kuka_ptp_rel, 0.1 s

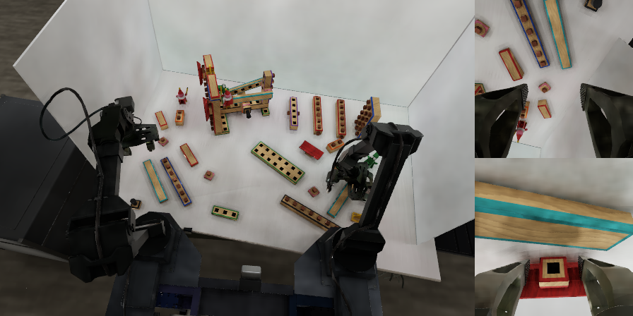R joints -3 30 42 -60 48 -21, 251 -439 15, -18 -64 -75, 95 -31 4, 54. L joints 16 -29 39 -1 70 -1, 230 352 261, 16 4 -99, -29 96 -1, 55. Camera -197 31 996, 50 3 -87, 7 -100 1

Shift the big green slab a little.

R: PTP_REL {A1 0.57, A2 -0.86, A3 0.07, A4 1.15, A5 0.60, A6 -0.74}
R: GRIP(55.3)
L: GRIP(54.9)
